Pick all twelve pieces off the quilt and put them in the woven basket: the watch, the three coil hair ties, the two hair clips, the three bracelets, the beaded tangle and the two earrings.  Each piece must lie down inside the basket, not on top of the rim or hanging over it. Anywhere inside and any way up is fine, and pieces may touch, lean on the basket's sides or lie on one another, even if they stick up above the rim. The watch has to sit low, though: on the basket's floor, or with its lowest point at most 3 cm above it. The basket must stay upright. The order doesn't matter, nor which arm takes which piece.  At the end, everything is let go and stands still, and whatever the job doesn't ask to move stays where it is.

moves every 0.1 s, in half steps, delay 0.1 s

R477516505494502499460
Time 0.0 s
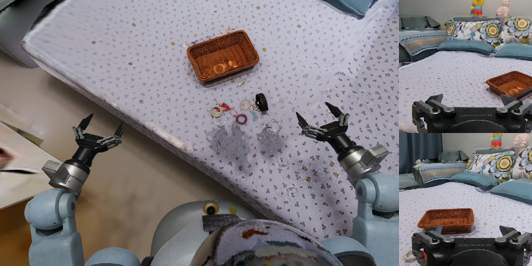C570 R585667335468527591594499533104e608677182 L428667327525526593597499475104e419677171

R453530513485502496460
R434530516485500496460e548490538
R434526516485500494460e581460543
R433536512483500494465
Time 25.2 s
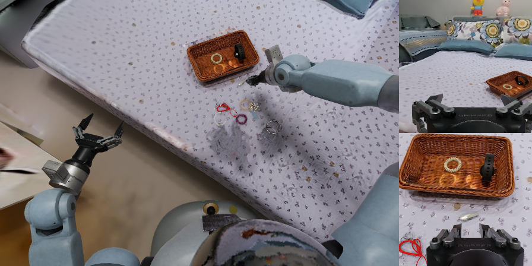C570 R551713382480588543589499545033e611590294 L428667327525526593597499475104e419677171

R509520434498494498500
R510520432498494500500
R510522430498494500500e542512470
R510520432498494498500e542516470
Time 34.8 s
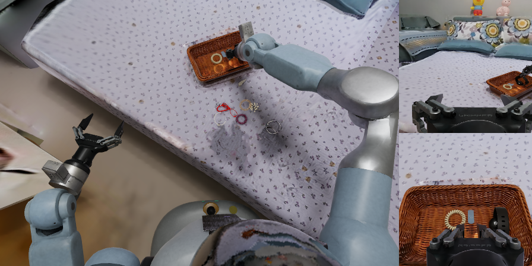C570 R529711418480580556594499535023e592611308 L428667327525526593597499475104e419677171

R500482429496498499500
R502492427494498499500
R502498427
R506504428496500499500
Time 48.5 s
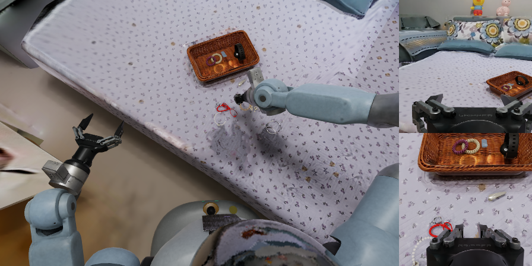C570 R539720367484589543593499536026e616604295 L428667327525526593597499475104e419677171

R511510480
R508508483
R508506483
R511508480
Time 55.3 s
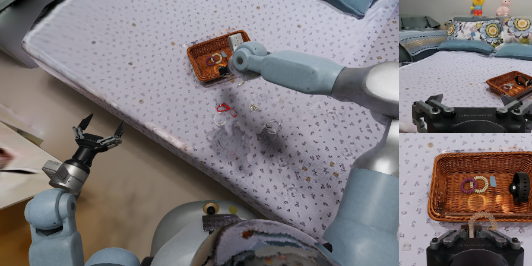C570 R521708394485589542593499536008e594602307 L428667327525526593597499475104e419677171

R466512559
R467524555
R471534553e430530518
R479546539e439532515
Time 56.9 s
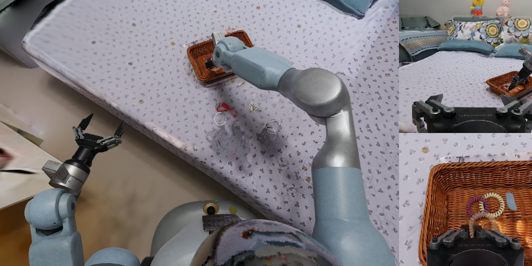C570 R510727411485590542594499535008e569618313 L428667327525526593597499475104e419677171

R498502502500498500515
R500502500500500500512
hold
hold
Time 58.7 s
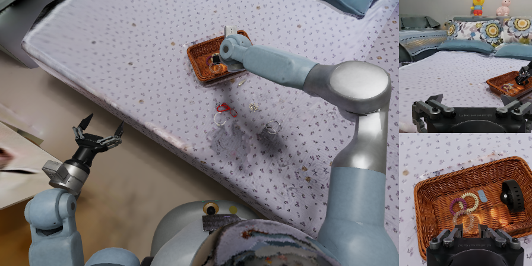C570 R522709405494587549600504505029e586608310 L428667327525526593597499475104e419677171

R549480465503522506500e572514478
R547492461503522508500
R551504458501522508500
R551508460503522508500
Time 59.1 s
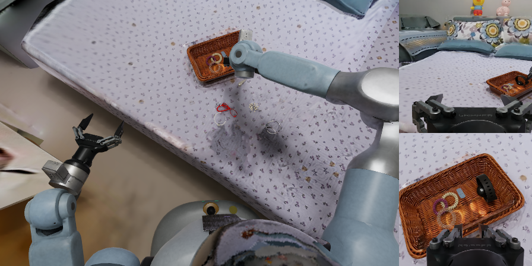C570 R533707399500586552599508487030e598610306 L428667327525526593597499475104e419677171

R549520465503524506500e549536477
R545532463501522504500e542548480
R532542471501520506500
R524540482503518506500
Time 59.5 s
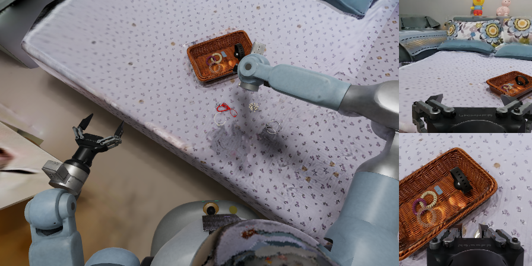C570 R542712393505585553595511472030e606615302 L428667327525526593597499475104e419677171

R516536486503514504500
R511520492500508502500
R508516497500506502500e505526495
R508516499502508502500e503530495
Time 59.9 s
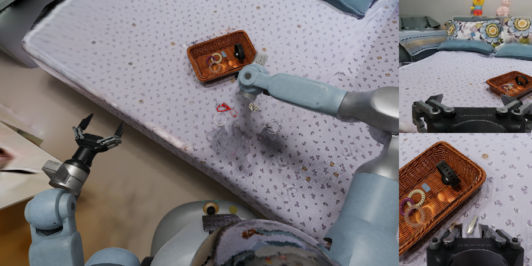C570 R545718391508584553592514464030e607619301 L428667327525526593597499475104e419677171

R510522497500508502500
R506516499500506502500
R506512501502506502500
R504512499502506500500
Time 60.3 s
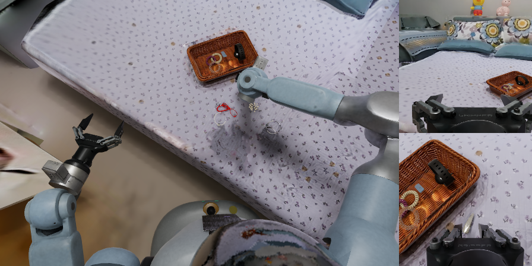C570 R547721390510584553590515459030e607623301 L428667327525526593597499475104e419677171

R502514500500506500500
R502512500
R504506501
hold
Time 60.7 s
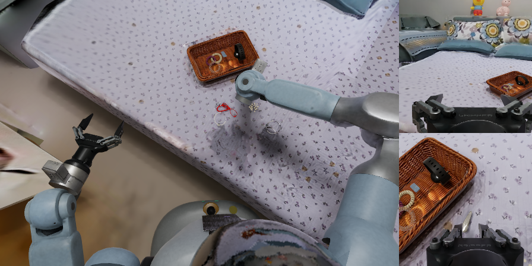C570 R547724389511584553589516457030e607625301 L428667327525526593597499475104e419677171

Re504508497
Re504508497
hold
R504498501
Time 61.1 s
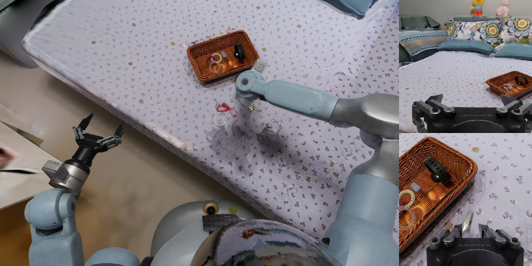C570 R546724389511584553589516457030e607626301 L428667327525526593597499475104e419677171

R504498501
hold
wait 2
R493500505
R483502508
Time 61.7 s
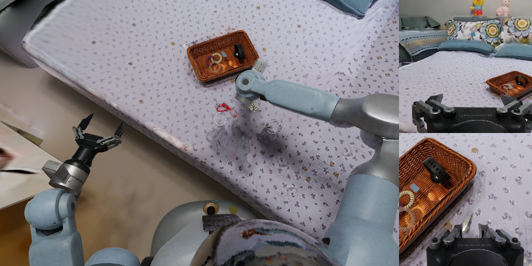C570 R547724390511584553589516457030e606626301 L428667327525526593597499475104e419677171

R484508512
R492514515
R502520514
R504522512
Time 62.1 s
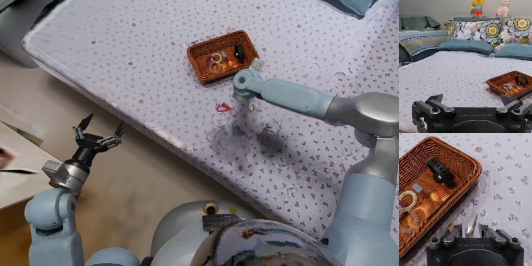C570 R545726392511584553589516457030e604628302 L428667327525526593597499475104e419677171

R503524510
R503524508
R500514502500500500470
R500506500500500500470e502512498
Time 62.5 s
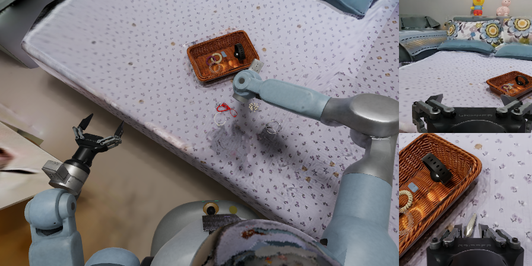C570 R546730394511584553589516456024e603630303 L428667327525526593597499475104e419677171

R498500500500500500482e502510498
R498502498500502502489
R500500502500500500489
R500500500500500500489
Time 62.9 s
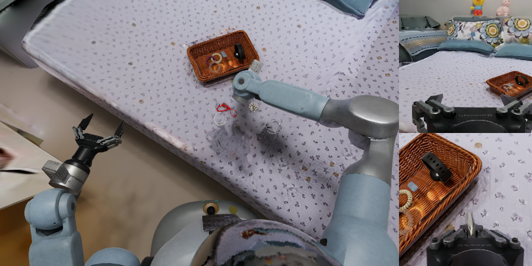C570 R545730394511584553588516456012e603631302 L428667327525526593597499475104e419677171

R500484500
R500470500
R499444504
R496428503
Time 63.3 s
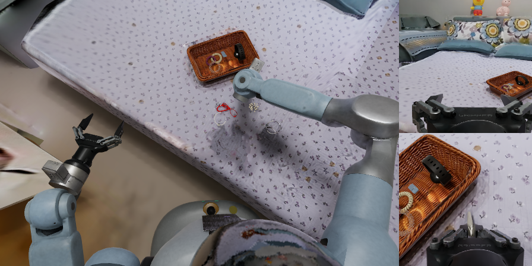C570 R546727393512584553588516456012e604630302 L428667327525526593597499475104e419677171

R495450505
R494482503
hold
hold
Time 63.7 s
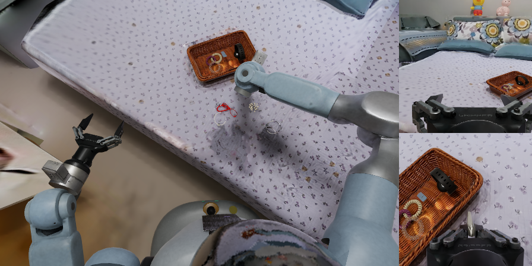C570 R546719394511584554588516456012e605625302 L428667327525526593597499475104e419677171

R494474503497488496490
R491446507495478495490
R478438529497476496490
R464452542497476496490
R454474547497476494490
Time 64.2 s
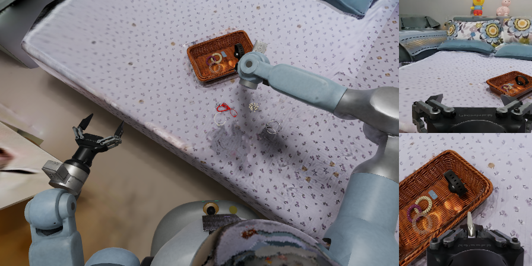C570 R542711396506585552595511470012e605621303 L428667327525526593597499475104e419677171

R453484553497476494490e455506523
R457498553497476492490e449514522
R457510553497478494490
R460528546497478494490
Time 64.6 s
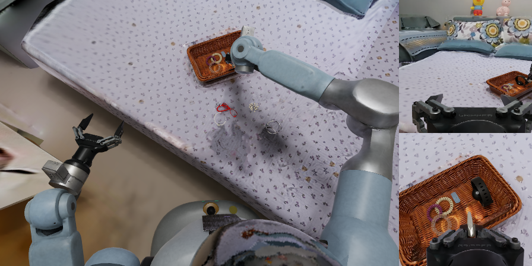C570 R530709407499587550599506491012e594621307 L428667327525526593597499475104e419677171

R470540543495478495490
R482550531495480495490
R491546523497484494490
R496540515497486494490
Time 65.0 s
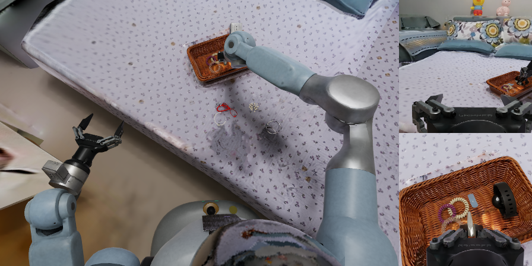C570 R525718413495588547600502507012e584624310 L428667327525526593597499475104e419677171

R497522508500492498490
R499516508500494498490
R497520507498492498490e477490505
R497522505498494498490e475488506
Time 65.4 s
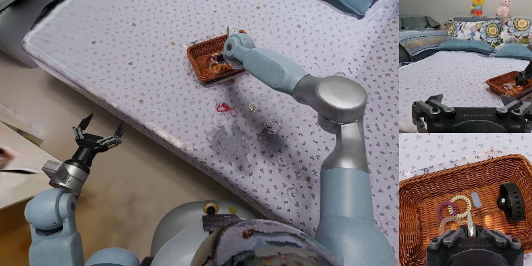C570 R524723414493589545599501513012e581625311 L428667327525526593597499475104e419677171

R503512508501494496490
R499508508502494498490
R497510507500494498490
R497514505
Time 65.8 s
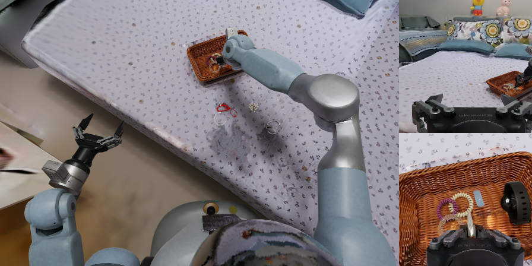C570 R523726415492589544598500518012e577625312 L428667327525526593597499475104e419677171

R497514505498496498490
R498508502500496498514e486494502
R500500502500500500514e494490503
R500496502500500500511
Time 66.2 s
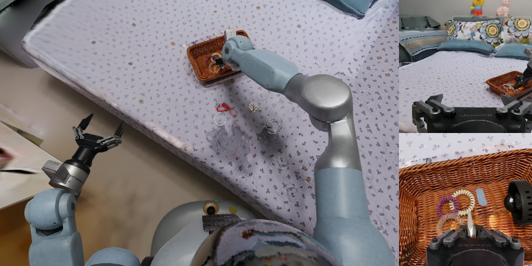C570 R523728415492590543598499520018e575625312 L428667327525526593597499475104e419677171

R496496503
R496498503
R496498503
R496498503
hold
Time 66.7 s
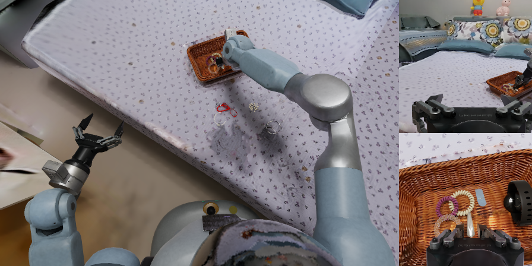C570 R523728416492590543598499519025e576624312 L428667327525526593597499475104e419677171

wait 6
R503470493500498500500
R508442489500496500500
R512426484502494500500
R511428478502494500500
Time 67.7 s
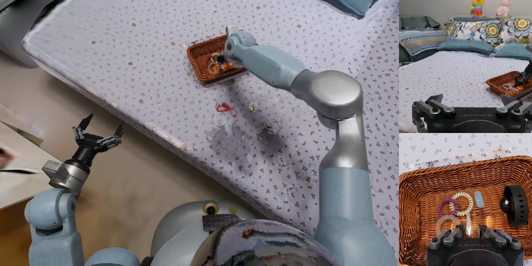C570 R525719414492590544598498522025e581619311 L428667327525526593597499475104e419677171

R513442462500494502530
R518448455500494502530
R527470446498494500520e555444478
R528484439498492500505e553446476
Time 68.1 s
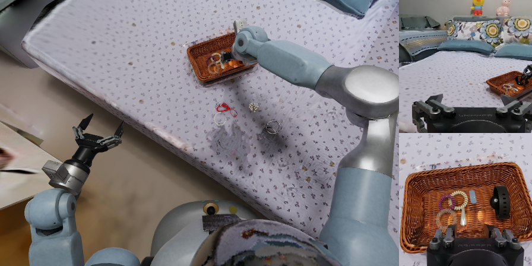C570 R529710407490590543597499525052e591611308 L428667327525526593597499475104e419677171

R535500436500492500500
R537508436
R533516431498494500500
R531516435500492500500e546478471
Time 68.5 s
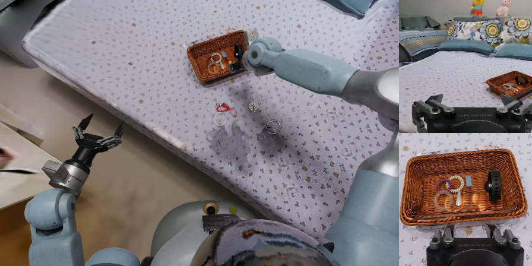C570 R538710394488590543596499529054e604604302 L428667327525526593597499475104e419677171

R531520437500494500500e542480472
R533524437500494498500
R531526437498494500500
R532528439498494502500
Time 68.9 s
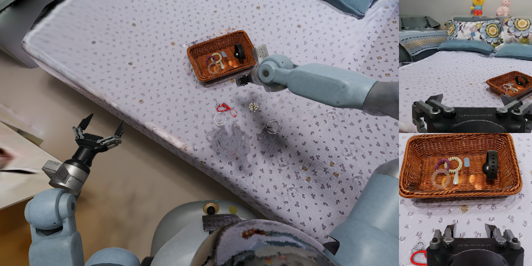C570 R545715382487590542594498533054e613602296 L428667327525526593597499475104e419677171

R532526441500494502500
R533528437
R528526441498496500500
R523522452e525496476
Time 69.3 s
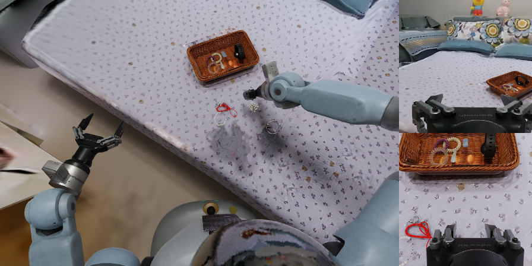C570 R551719372485590542593499536054e621603290 L428667327525526593597499475104e419677171

R517516463500496500500
R509508479
R507506481
R510506482
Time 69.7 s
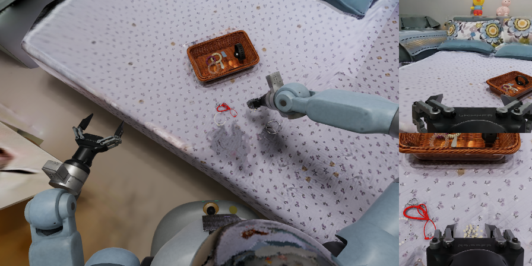C570 R554723365484590541592498538054e625603287 L428667327525526593597499475104e419677171

R511508480500498502500
R508506485
R508506487e503492495
R506506487e501492496
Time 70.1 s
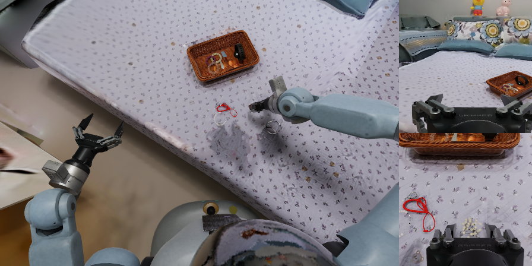C570 R557724362483589542592499539054e627603285 L428667327525526593597499475104e419677171

R506504487
R504504487500498500500
R505502493
hold
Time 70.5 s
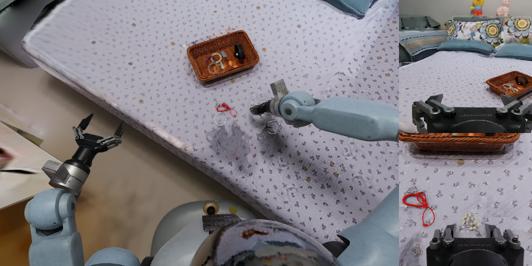C570 R558725360483590541592499540054e627602284 L428667327525526593597499475104e419677171

hold
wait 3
R497506507
R496512513
R494518517
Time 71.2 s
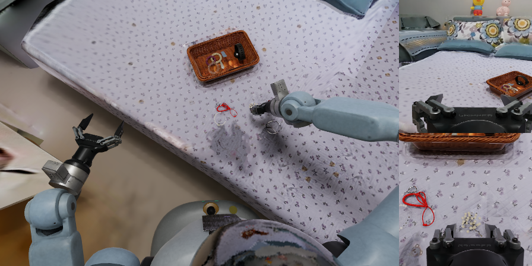C570 R558726361483589541592499540054e627603284 L428667327525526593597499475104e419677171

R494520517
R497522510
R499524506
R499516504498500500460
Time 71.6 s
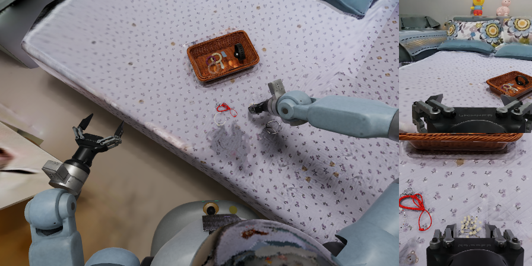C570 R557730363483589541592499540054e625604287 L428667327525526593597499475104e419677171

R500508502498500500460
R500502500500500500460
R500502498500500498472
R500502498500500498472
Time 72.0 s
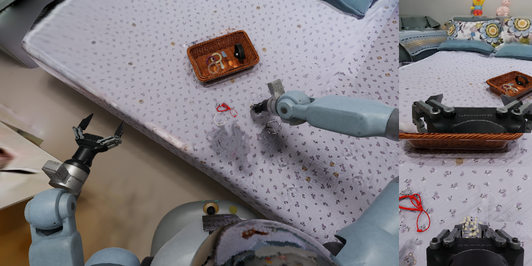C570 R557731364483589541592499540029e624605288 L428667327525526593597499475104e419677171

R498502498500500500472
R498488498
R498472498
R500448500
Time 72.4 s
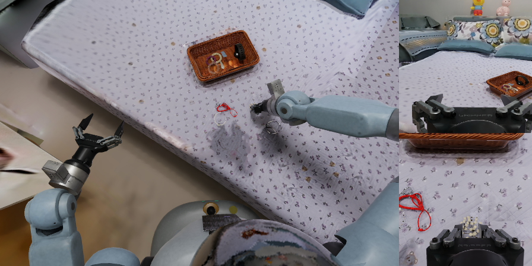C570 R557728363483590541592499540029e625603287 L428667327525526593597499475104e419677171

R498430502
R497452505
R496484503
R501504496
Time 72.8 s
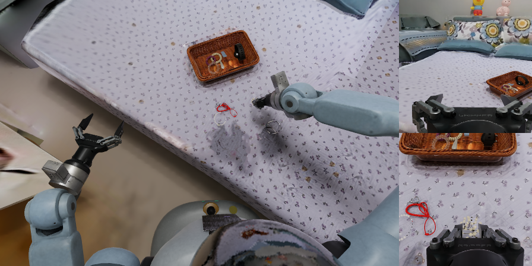C570 R556719364483589542592499540029e626600284 L428667327525526593597499475104e419677171

R502502498
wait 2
R484494518
R467484537
R457476553
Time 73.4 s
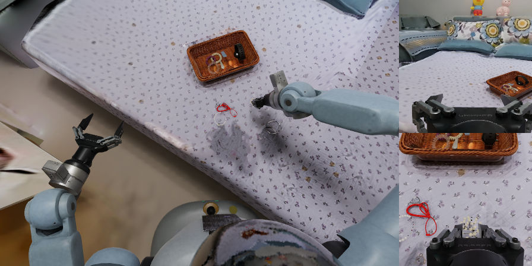C570 R554719365483590541592499540029e625599286 L428667327525526593597499475104e419677171

R459478554
R461480552
R459478552
R459480552
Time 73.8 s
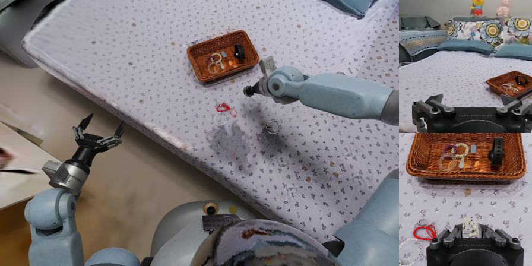C570 R545714377483590541592499540029e615598294 L428667327525526593597499475104e419677171

R459480552e444486534
R459484552e442484535
R462482556
R462486556
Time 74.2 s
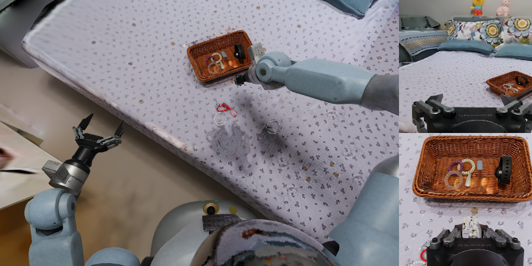C570 R536710387483590541592499540029e604596300 L428667327525526593597499475104e419677171

R457490555
R457494553
R457496555e431502528
R457502555e427504527
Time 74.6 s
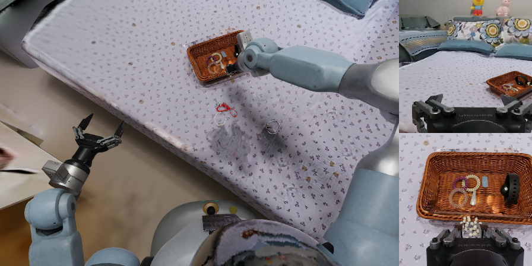C570 R527709396483590541592499540029e595598305 L428667327525526593597499475104e419677171

R462506556
R465520553
R466532547
R473540536
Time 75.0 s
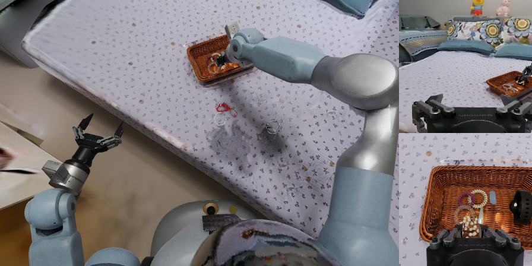C570 R519711406483590541592499540029e581601310 L428667327525526593597499475104e419677171

R482540527
R489536520
R496520513
R497518508
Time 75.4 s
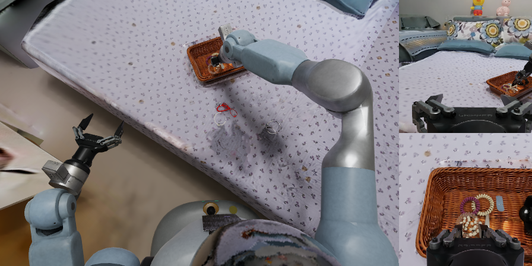C570 R515718410483590541592499540029e574609312 L428667327525526593597499475104e419677171

R497520507
R494524503
R494518503
R495514505
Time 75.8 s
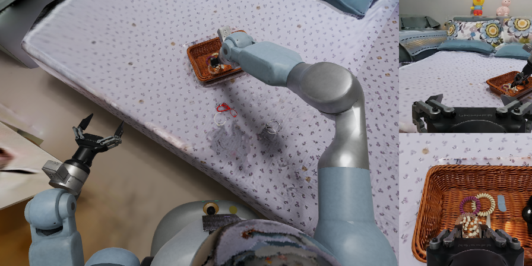C570 R515722411483590541592499540029e572612313 L428667327525526593597499475104e419677171

R494516503
R496516503
R496514503
R496508503498500500514
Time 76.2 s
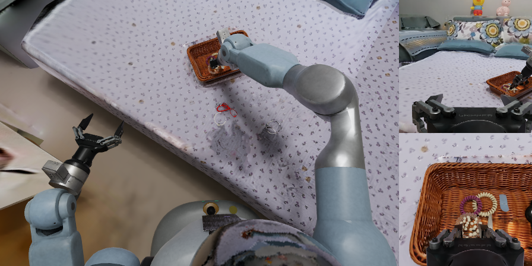C570 R514725412483590541592499540029e570614313 L428667327525526593597499475104e419677171

R498504502498500500514
R500502502500500500512
hold
hold
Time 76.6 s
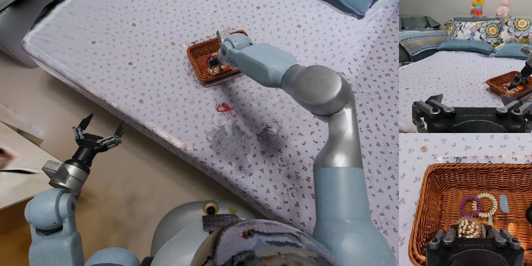C570 R514725413483590541592500540042e569615313 L428667327525526593597499475104e419677171

hold
hold
hold
hold
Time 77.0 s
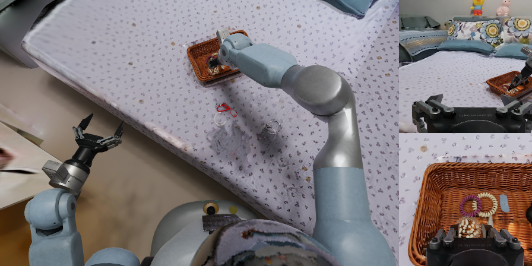C570 R514726413483590541592499540042e570613313 L428667327525526593597499475104e419677171

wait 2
R499472492500506498500
R500446486498510498500
R495428479498510502500
R502432473500512500500
R500448456498512500480
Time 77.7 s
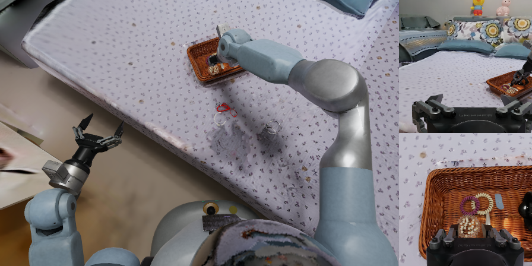C570 R515715408488590541595498531042e574606312 L428667327525526593597499475104e419677171

R494458444498510500480
R499474436498510500486
R498486430498510500500e547488489
R500502427498510500500e547506489
